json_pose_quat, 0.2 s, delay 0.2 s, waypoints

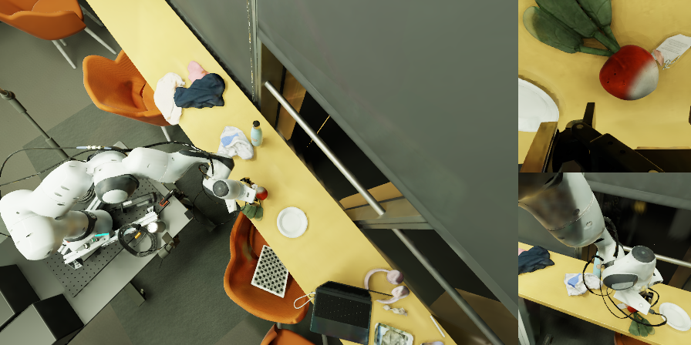R 662 -399 117, 36 -21 -91, 40 92 -6, 89. Camera 551 -551 1352, 16 17 -97, 72 -70 -1
{"arm": {"position": [0.662, -0.399, 0.117], "rotation": [0.200, 0.192, 0.958, -0.070], "gripper": 0.089}}

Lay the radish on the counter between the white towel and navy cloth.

{"arm": {"position": [0.662, -0.402, 0.114], "rotation": [0.212, 0.188, 0.956, -0.078]}}
